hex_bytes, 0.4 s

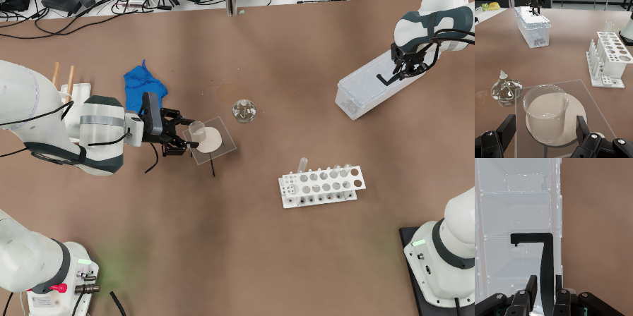R 502 996 782, 0 100 0, 56 0 -83, 26. L -144 963 547, 85 50 17, 20 -1 -98, 71. Camera 1117, -2 90 44, 100 2 0

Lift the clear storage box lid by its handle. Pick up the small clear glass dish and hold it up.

7FE7FF80A800800800FFF7FD7FE83C7FB8097FDA44
